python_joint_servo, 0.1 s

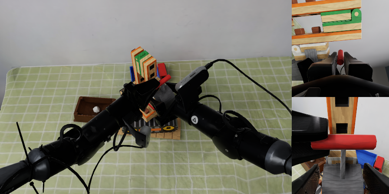R joints 39 84 -43 -3 -18 6, 333 -15 229, 70 63 -33, 67 -74 1, 62. L joints -37 82 -38 11 -41 86, 317 3 285, 70 -72 -1, -6 -8 100, 12. Camera 13 -3 711, 54 5 -84, 1 -100 -5
right.servo_j([0.678, 1.457, -0.751, -0.053, -0.313, 0.098])
right.gripper.move(0.062)
left.servo_j([-0.648, 1.424, -0.665, 0.190, -0.711, 1.501])
left.gripper.move(0.012)

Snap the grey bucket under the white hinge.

right.servo_j([0.678, 1.436, -0.732, -0.048, -0.314, 0.093])
left.gripper.move(0.010)
